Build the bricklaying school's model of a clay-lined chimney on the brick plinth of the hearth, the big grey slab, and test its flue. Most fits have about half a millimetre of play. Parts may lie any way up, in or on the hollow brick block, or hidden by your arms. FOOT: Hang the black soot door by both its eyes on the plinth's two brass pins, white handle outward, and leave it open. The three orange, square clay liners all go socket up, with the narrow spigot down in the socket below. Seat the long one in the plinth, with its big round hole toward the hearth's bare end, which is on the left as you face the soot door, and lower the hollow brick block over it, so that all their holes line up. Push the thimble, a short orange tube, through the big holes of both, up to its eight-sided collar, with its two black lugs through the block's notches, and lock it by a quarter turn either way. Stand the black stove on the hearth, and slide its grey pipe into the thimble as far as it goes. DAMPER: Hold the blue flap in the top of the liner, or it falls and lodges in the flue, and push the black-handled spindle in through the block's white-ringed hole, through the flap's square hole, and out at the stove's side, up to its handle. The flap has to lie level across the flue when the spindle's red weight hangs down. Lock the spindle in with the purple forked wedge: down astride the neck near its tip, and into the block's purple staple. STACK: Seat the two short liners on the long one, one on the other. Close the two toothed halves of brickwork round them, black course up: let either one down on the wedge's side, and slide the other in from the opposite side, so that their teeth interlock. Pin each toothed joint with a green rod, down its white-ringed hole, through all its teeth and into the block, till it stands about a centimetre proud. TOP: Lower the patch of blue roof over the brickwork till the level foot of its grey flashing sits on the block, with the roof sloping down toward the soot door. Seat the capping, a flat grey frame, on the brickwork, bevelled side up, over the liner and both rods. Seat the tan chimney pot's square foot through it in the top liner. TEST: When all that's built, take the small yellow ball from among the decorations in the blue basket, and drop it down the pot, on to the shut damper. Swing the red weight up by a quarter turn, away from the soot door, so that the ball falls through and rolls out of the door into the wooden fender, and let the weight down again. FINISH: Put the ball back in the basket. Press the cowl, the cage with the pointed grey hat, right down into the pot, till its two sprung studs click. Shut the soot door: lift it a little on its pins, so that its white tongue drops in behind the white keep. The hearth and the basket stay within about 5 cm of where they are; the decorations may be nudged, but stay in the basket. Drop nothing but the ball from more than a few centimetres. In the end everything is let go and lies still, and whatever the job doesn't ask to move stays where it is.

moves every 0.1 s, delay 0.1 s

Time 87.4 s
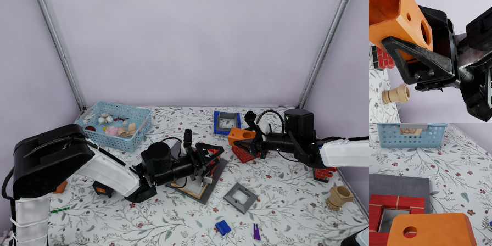C540 R544628378420532551548484586048 L527621355593497536507403475072

R480456466521485521490
R484459468519486519490
R487464473517489516490
R490470477514491513490
